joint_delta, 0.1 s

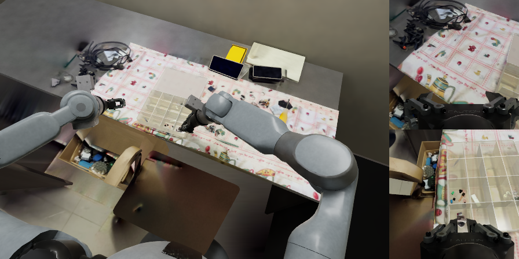R joints -144 -87 89 66 78 -25 -32, 523 197 40, 1 51 -86, 100 -2 0, 19. L joints 148 1 -112 -115 -134 22 -64, 473 482 143, 50 29 -82, 50 -87 0, 101. Camera 137 -9 879, 42 16 -89, 35 -94 0

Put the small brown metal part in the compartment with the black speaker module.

R501499500497496502493515 L500500500500500500500501
